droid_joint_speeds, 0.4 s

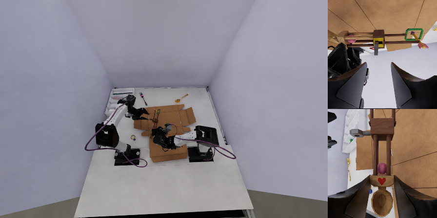R joints 83 97 42 16 55 85, 168 74 104, 87 34 -35, -3 -67 -74, 40. L joints -11 88 70 -65 31 -91, 262 137 176, 3 -52 -85, 98 -16 13, 44. Camera -167 16 957, 54 -3 -84, -3 -100 1

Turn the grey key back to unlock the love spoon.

[0.04, 0.00, 0.00, 0.12, 0.07, -0.01, 1.00, -0.14, 0.00, -0.01, 0.01, -0.14, -0.11, 0.53]
